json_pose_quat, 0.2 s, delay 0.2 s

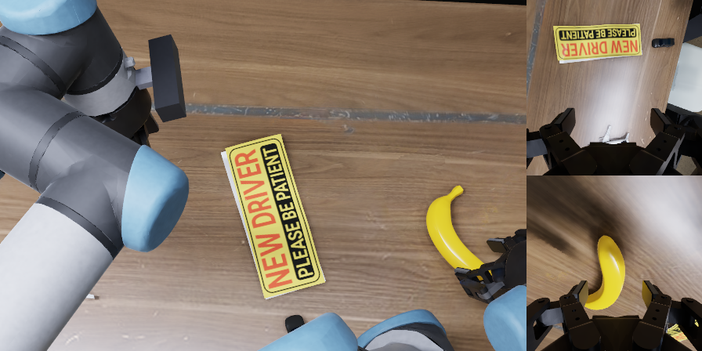R 300 -320 71, 33 29 -90, -65 76 0, 62. L 361 143 292, -9 -18 -98, -98 -17 12, 85. Camera 37 2 1025, 38 1 -92, 1 -100 0
{"right": {"position": [0.300, -0.320, 0.071], "rotation": [0.212, -0.336, 0.914, 0.079], "gripper": 0.062}, "left": {"position": [0.361, 0.143, 0.292], "rotation": [0.101, 0.766, -0.634, 0.024], "gripper": 0.085}}

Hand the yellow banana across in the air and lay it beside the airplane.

{"left": {"position": [0.379, 0.036, 0.279], "rotation": [0.183, 0.523, -0.828, 0.081]}}
